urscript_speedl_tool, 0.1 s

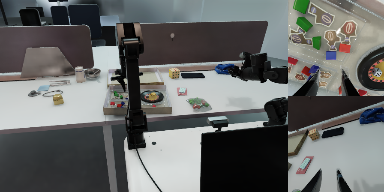R 449 400 964, -27 34 90, 93 34 15, 25. L -84 489 955, 1 100 -1, 91 0 41, 35. Camera 559, 0 48 88, 100 0 0

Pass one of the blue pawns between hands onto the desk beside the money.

speedl(in_tool([0.002, 0.003, -0.001, 0.00, 0.00, 0.00]), a=5) # right
rq_move(185) # right
speedl(in_tool([0.000, 0.000, 0.000, -0.01, 0.02, 0.00]), a=5) # left
rq_move(155) # left
